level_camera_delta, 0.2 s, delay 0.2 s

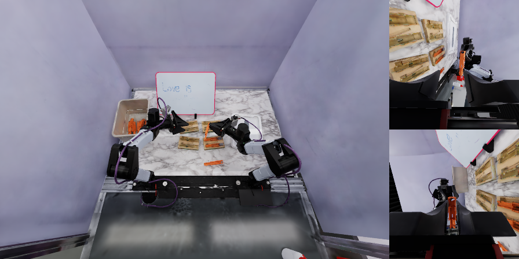R 101 785 476, -75 8 65, 5 100 -7, 22. L -61 782 467, 88 31 37, 33 -95 2, 66. Camera 957, 0 87 49, 100 0 0

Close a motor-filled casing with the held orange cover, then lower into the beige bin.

R495488498506498503478 L579488475496520464501
